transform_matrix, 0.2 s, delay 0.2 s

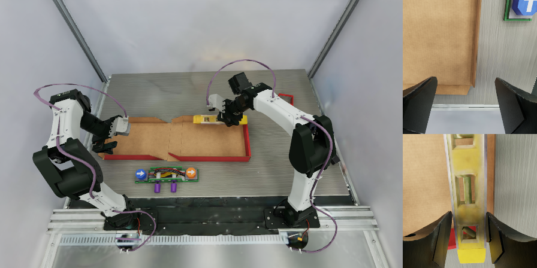R 393 -85 106, 21 46 -87, 98 -8 19, 43. L 270 378 135, 0 -41 -91, -100 -1 1, 80. Camera -112 24 853, 50 1 -87, -1 -100 -2
right matrix: -0.014 0.978 0.209 0.393 0.886 -0.085 0.455 -0.085 0.463 0.191 -0.866 0.106; gripper: 0.043
left matrix: 0.016 -1.000 0.000 0.270 -0.910 -0.014 -0.414 0.378 0.414 0.007 -0.910 0.135; gripper: 0.080

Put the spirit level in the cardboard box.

right matrix: -0.085 0.973 0.213 0.397 0.876 -0.028 0.481 -0.064 0.474 0.228 -0.850 0.112; gripper: 0.000
left matrix: 0.017 -1.000 0.001 0.270 -0.910 -0.016 -0.415 0.378 0.415 0.006 -0.910 0.135
